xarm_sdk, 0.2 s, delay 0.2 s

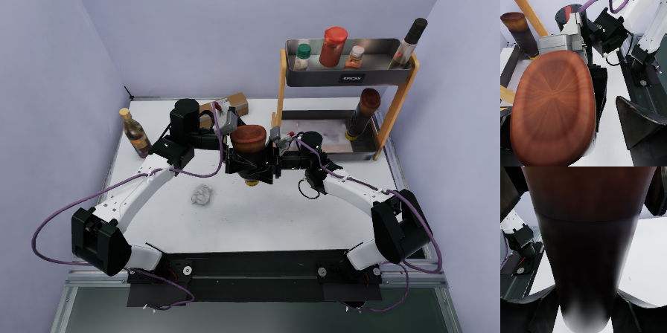R 268 13 219, 2 100 -5, 99 -3 -10, 55. L 266 7 325, -1 -100 -8, -100 1 -4, 95. Camera -161 19 949, 51 0 -86, 0 -100 0
right.set_servo_cartesian([268.0, 13.1, 219.2, -119.3, -83.6, 27.7])
right.set_gripper_position(490)
left.set_servo_cartesian([265.6, 7.2, 324.8, -149.7, -85.0, -120.9])
left.set_gripper_position(847)

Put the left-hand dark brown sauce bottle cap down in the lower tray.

right.set_servo_cartesian([264.8, 12.0, 236.8, -98.3, -85.6, 6.1])
right.set_gripper_position(132)
left.set_servo_cartesian([266.7, 57.7, 310.9, -191.8, -83.5, -79.1])
left.set_gripper_position(850)
